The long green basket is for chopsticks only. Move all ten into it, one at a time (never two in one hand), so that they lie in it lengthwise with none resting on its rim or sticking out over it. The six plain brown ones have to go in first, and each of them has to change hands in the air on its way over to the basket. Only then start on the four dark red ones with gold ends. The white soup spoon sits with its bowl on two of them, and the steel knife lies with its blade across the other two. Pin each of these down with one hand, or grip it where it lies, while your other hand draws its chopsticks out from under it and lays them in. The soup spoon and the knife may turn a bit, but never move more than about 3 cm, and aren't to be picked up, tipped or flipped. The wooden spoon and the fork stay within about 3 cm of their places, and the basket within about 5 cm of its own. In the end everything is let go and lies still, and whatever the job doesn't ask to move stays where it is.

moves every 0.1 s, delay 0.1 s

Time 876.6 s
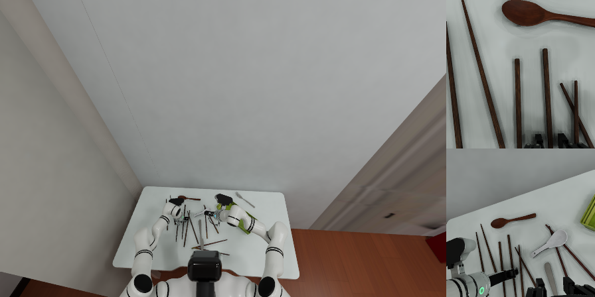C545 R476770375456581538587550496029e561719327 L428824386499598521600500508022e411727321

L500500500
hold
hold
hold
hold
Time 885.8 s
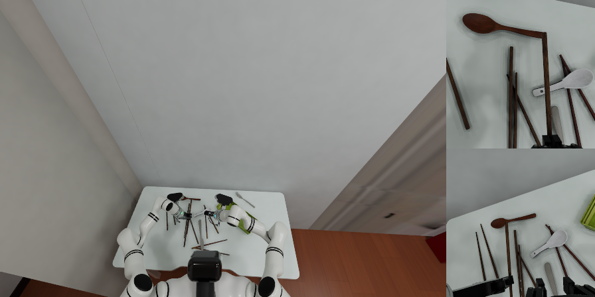C545 R476770375456581538587550496029e561719328 L444796379524596517597476502005e397719320

R498500497497498500500 L528478504500502492496
R498500497497499500500 L528478504500502492496
R497499495496498500500 L529479503500503492496
R495500492494496501500 L530479503500503492496
R495499493494497501500 L527481503500502493496
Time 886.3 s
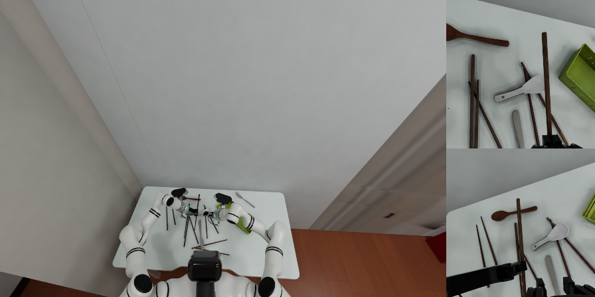C545 R474770373454583532587550496029e560718328 L458786382537591517593462499005e400717323

R497499496496499500500 L518487501500501495496
R498499497497499500500 L514490500500501496496
R499500497498498500500 L514490501500502496496
R499500498498499500500 L515489501500502496496
R499500498 L512491501500501497496
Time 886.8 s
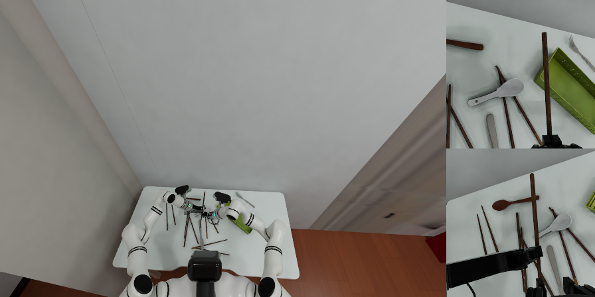C545 R473770371453584525587550496029e559717329 L467780383545588516589455497005e403716325

R499500498499499500500 L510493500500501497496
R499500498 L507495500
L506495500
L507494501500500498496
L508494500500501497496
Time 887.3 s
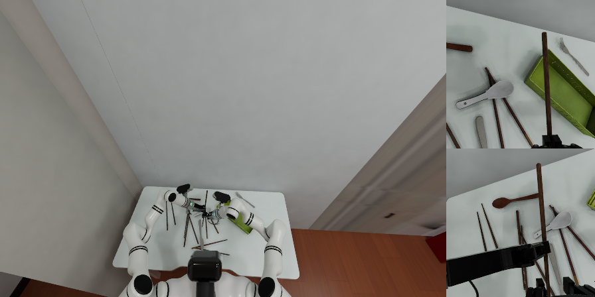C545 R473770370452585524587550496029e558717329 L470777383548586516588452496005e404715326

L507495500
L505497500
L502498500
hold
hold
